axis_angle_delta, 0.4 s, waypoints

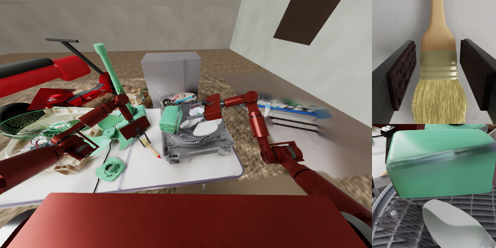R 576 -23 222, 16 88 -44, 98 -17 0, 94. L 492 265 21, -34 -37 -87, -75 66 1, 35. Base. Head 0 46. Camera 111 2 609, 69 0 -72, 1 -100 0

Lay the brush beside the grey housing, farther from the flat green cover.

right position: 0.0 0.0 0.0; rotation: 0.11 0.75 -0.65 0.1
left position: -1.2 0.7 5.2; rotation: -0.40 0.41 0.82 2.2; gripper: 0.0
base: 0.0 0.0 0.0
